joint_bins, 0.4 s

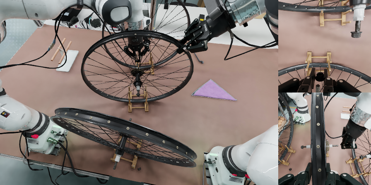R joints 51 -33 -13 -131 30 120 -71, 313 -155 491, -4 65 -76, 99 15 7, 30. L joints -17 20 -36 -94 4 110 -65, 410 30 291, -12 -11 -99, 22 -97 8, 19. Camera -105 -63 839, 48 8 -87, 16 -99 0

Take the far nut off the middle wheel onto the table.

128 128 128 128 128 128 128 0 136 112 124 118 120 132 154 1
